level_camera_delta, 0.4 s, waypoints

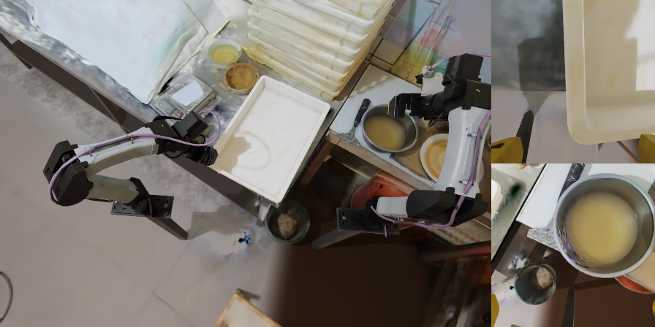R 492 702 461, 3 90 44, 100 0 -6, 94. L -139 896 407, 32 93 19, 85 -20 -48, 69. Camera 1003, 1 92 38, 100 -1 0

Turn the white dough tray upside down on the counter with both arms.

R470519486496501503500 L535569529503498497499
